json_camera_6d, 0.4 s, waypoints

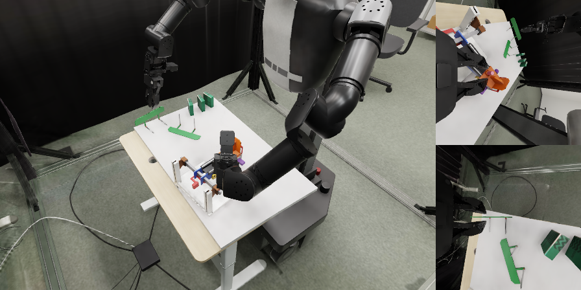R -334 -197 1429, -19 82 55, 72 49 -49, 20. L 29 41 1103, 2 -21 98, 100 4 -2, 27. Camera 964, 0 -72 -70
{"right": {"position": [-0.334, -0.197, 1.429], "rotation": [0.671, -0.299, 0.678, 0.717, 0.494, -0.492], "gripper": 0.020}, "left": {"position": [0.029, 0.041, 1.103], "rotation": [0.039, -0.977, -0.211, 0.999, 0.043, -0.015], "gripper": 0.027}}

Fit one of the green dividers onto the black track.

{"right": {"position": [-0.339, -0.182, 1.443], "rotation": [0.678, -0.309, 0.667, 0.714, 0.494, -0.496], "gripper": 0.021}, "left": {"position": [0.028, 0.039, 1.102], "rotation": [0.042, -0.975, -0.219, 0.999, 0.046, -0.016], "gripper": 0.027}}
